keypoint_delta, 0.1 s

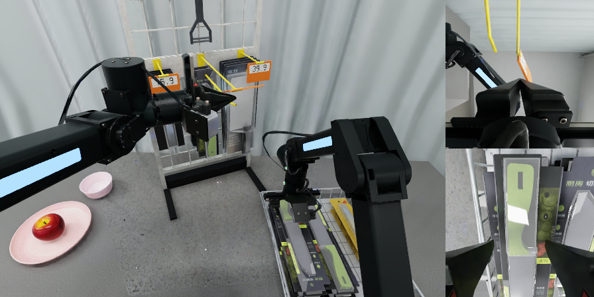R 205 616 471, 1 100 -6, 100 -1 5, 67. L 12 193 417, 93 2 36, 1 -100 2, 0. Camera 709, -1 60 80, 100 1 0

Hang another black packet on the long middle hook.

R500506500496501500505501500 L500500500
